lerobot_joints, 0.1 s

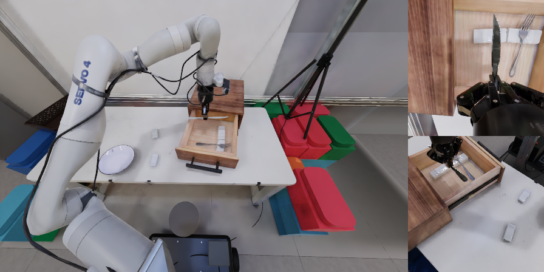R joints 44 85 154 -50 129 98 148, 580 -25 164, 0 0 -100, -94 -34 0, 10. Camera 101 -252 649, 57 28 -77, 43 -90 -1
{"j1.pos": 44.5, "j2.pos": 85.3, "j3.pos": 154.4, "j4.pos": -50.1, "j5.pos": 128.8, "j6.pos": 98.5, "j7.pos": 148.5, "grip.pos": 11}

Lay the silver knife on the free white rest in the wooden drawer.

{"j1.pos": 43.7, "j2.pos": 86.9, "j3.pos": 154.4, "j4.pos": -48.4, "j5.pos": 128.7, "j6.pos": 98.6, "j7.pos": 148.1, "grip.pos": 0}
